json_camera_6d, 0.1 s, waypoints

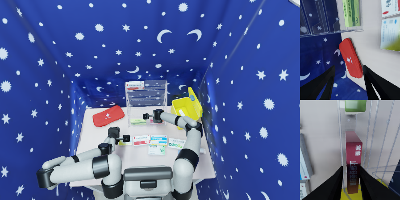R 57 159 1377, 0 44 90, -4 -90 44, 29. L -223 212 1186, 12 -24 96, -6 97 25, 50. Camera 1321, 0 -55 -84
{"right": {"position": [0.057, 0.159, 1.377], "rotation": [-0.999, 0.036, -0.019, -0.041, -0.897, 0.439], "gripper": 0.029}, "left": {"position": [-0.223, 0.212, 1.186], "rotation": [0.991, 0.092, -0.100, -0.065, 0.967, 0.245], "gripper": 0.050}}

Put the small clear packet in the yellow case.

{"right": {"position": [0.056, 0.151, 1.357], "rotation": [-0.999, 0.032, -0.025, -0.039, -0.893, 0.448], "gripper": 0.030}, "left": {"position": [-0.226, 0.210, 1.186], "rotation": [0.991, 0.092, -0.099, -0.065, 0.966, 0.251], "gripper": 0.049}}
